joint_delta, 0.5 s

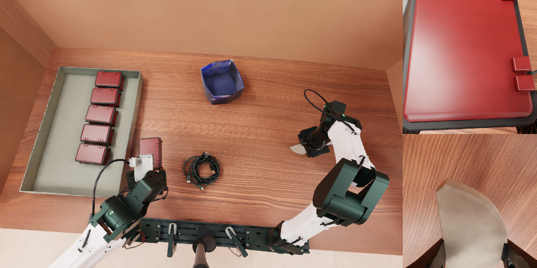R joints -18 113 80 -58 1 50, 338 -372 52, -2 -2 -100, -93 -36 3, 45. L joints -39 39 30 -47 -26 -36, 196 187 135, 66 3 -75, 9 -100 3, 72. Camera 74 20 893, 33 1 -94, 7 -100 1

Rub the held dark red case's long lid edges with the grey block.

R490516504525500500455 L488504491490458482459
